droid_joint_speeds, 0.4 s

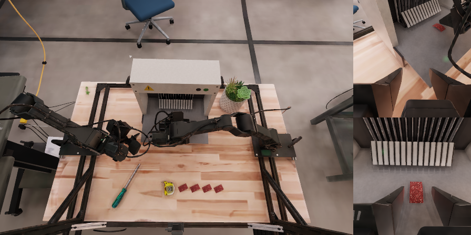R joints 4 137 114 -71 50 95, 104 -1 111, 76 0 -64, 0 -100 -1, 42. L joints -23 67 36 -39 -46 -64, 26 205 136, 58 -50 -65, -65 -76 0, 42. Camera -257 7 932, 41 0 -91, 1 -100 1

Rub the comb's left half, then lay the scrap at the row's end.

[-0.05, 0.06, -0.15, 0.26, 0.00, -0.06, 0.47, 0.00, 0.00, 0.00, 0.00, 0.00, 0.00, 0.46]
